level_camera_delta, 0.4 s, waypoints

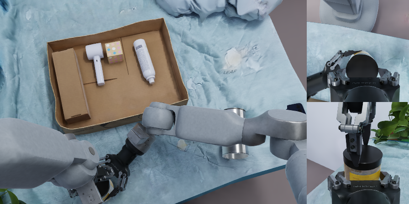R -176 974 128, -66 37 -65, -70 0 72, 84. L -167 913 132, 0 100 0, -88 -1 -47, 83. Camera 1023, 0 92 40, 100 0 0

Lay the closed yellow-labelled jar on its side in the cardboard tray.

R500500500500500500459 L501500503500568499497
